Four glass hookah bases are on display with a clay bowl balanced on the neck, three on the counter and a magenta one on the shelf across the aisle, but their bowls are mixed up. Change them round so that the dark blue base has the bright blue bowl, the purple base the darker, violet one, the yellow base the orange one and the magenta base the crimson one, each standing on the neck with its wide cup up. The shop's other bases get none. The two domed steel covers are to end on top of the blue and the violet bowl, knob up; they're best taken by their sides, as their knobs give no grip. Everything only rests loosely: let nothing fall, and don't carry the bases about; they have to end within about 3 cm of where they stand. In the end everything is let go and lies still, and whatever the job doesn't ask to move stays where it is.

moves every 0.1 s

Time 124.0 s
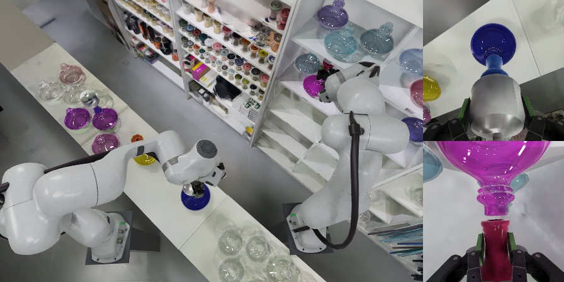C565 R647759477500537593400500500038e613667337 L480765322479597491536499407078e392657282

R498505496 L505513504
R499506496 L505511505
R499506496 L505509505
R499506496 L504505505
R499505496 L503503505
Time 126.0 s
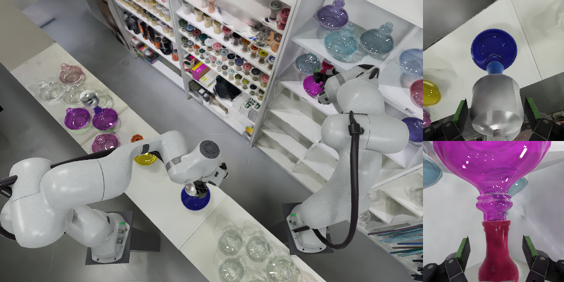C565 R646762476500537593400499500080e614666336 L483768324480598492535499406087e394658285

R498481458499500499507 L495459499
R498474443499500500507 L493448499
R497468433 L492441498
R496468433 L493445497
R494471437 L494452495
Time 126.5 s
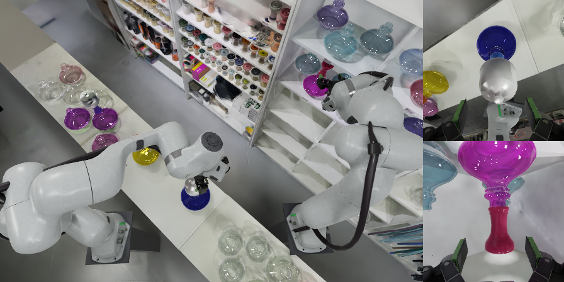C565 R647755461501538593400500501087e619660322 L483751325478597494536502407087e392657282

R493477448 L493472494
R494483458 L491490494497501500500
R495489471 L490499494496501500500
R496494480 L490501494496501500500
R497497487 L490500493496501500500
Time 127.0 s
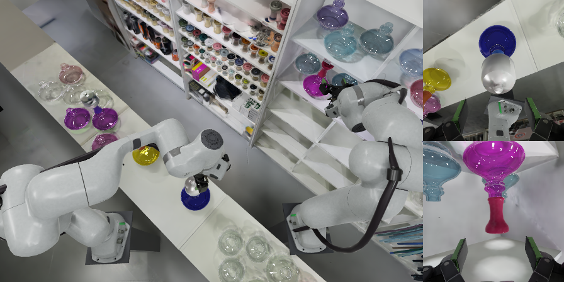C565 R647750450500537593400499500087e623657309 L483747325479598495536503407087e391657281

R498499490 L491500493496501500500
R499498491 L491500493496501500500
R499498491 L491500493496501500500
R499497492 L492500493496501499500
R498496493 L493499495
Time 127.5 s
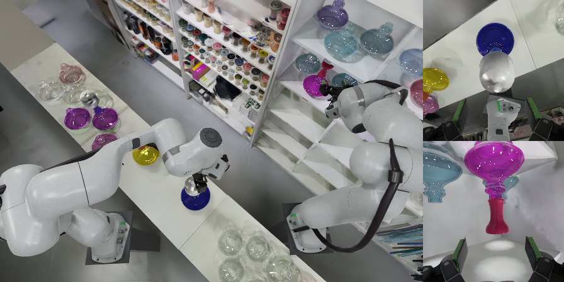C565 R647751449500538593400500501087e623657308 L482748324478597492535500406087e391657280

R498497495 L495498496
R499498497 L496498497
L498498497
L500499498
R499502502
